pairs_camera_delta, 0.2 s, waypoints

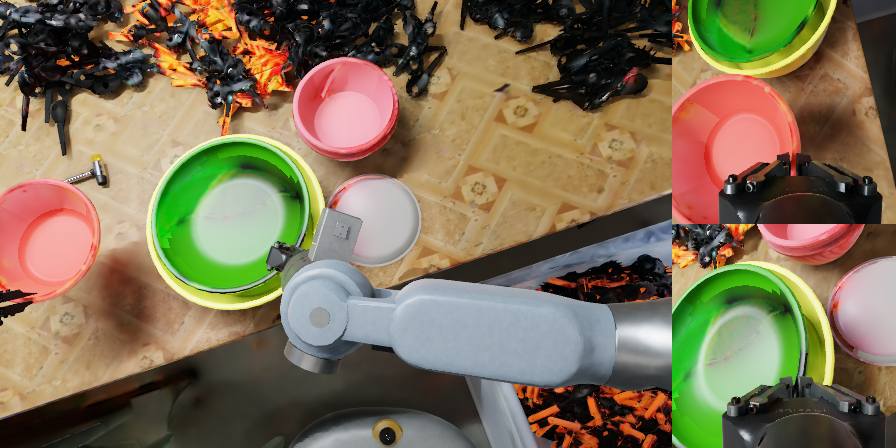R -71 40 763, -22 -14 96, 92 30 26, 6. L -442 107 708, 28 -6 96, 18 98 1, 7. Camera 865, -7 -25 -96

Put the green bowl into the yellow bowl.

R: position x=+1 y=+7 z=+19 rotation rx=-0.3 ry=+0.0 rz=+0.2 grip=-6 | L: position x=+0 y=+0 z=+1 rotation rx=+0.0 ry=+0.0 rz=+0.1 grip=-7
